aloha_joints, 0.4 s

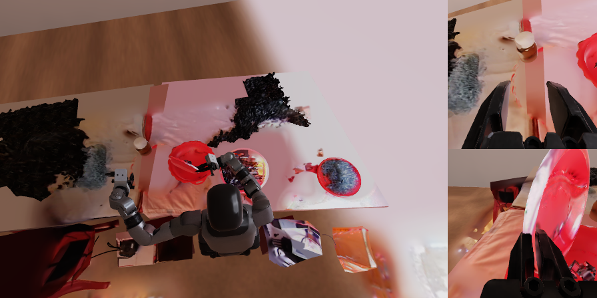R joints -56 -3 24 33 16 9 70, 271 130 162, -22 96 -16, 97 22 1, 3. L joints 18 75 66 4 -32 50 -53, 237 429 253, 86 5 -51, -7 -97 -21, 36. Camera -194 7 1223, 47 -2 -88, -7 -100 -2
[0.320, 1.309, 1.147, 0.067, -0.562, 0.868, -0.924, 0.44, -0.976, -0.056, 0.413, 0.576, 0.279, 0.160, 1.218, 0.04]

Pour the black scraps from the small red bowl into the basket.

[0.320, 1.309, 1.147, 0.067, -0.562, 0.868, -0.924, 0.44, -0.983, -0.064, 0.395, 0.523, 0.308, 0.224, 1.225, 0.00]
